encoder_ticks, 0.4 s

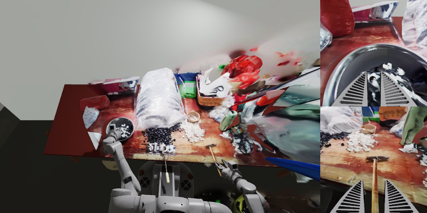R joints -144 -38 45 -136 46 -40 16, 392 -390 80, 74 20 -64, 26 -97 0, 50. L joints 70 -6 -30 -107 48 59 -51, 631 457 59, 76 11 -64, 14 -99 0, 30. Camera -95 59 1326, 62 2 -78, 7 -100 2
409,1617,2565,499,2571,1593,2231,50,2841,1975,1707,826,2592,2714,1473,30

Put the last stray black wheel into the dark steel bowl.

409,1617,2565,499,2571,1593,2231,52,2877,2044,1742,745,2610,2768,1333,31
